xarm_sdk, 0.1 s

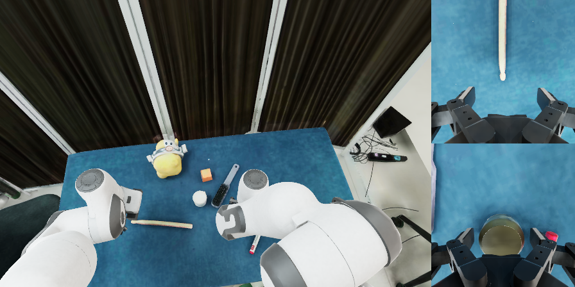R 359 -135 27, -1 -1 -100, -32 -95 1, 77. L 347 293 134, 0 0 -100, -99 15 0, 85. Camera 66 -2 1110, 49 -3 -87, -7 -100 -1
right.set_servo_cartesian([359.4, -134.7, 26.5, 179.2, 0.3, -18.6])
right.set_gripper_position(773)
left.set_servo_cartesian([347.5, 293.0, 134.1, -180.0, 0.1, -98.4])
left.set_gripper_position(848)

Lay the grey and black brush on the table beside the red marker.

right.set_servo_cartesian([358.2, -134.1, 28.5, 179.2, 0.3, -18.5])
right.set_gripper_position(819)
left.set_servo_cartesian([347.5, 293.1, 134.1, -180.0, 0.1, -98.4])
left.set_gripper_position(850)
